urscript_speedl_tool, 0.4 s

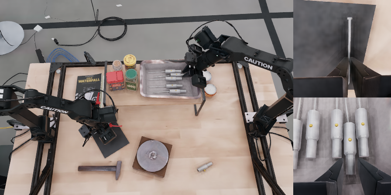R 162 874 512, -57 82 0, -1 0 100, 16. L -196 1028 327, 11 99 10, -61 -1 79, 2. Camera 1046, 0 91 42, 100 0 0

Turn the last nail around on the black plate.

speedl(in_tool([0.041, -0.083, -0.087, 0.21, -0.21, -0.33]), a=5) # right
rq_move(177) # right
speedl(in_tool([0.010, -0.049, -0.061, 0.00, 0.15, -0.96]), a=5) # left
rq_move(255) # left
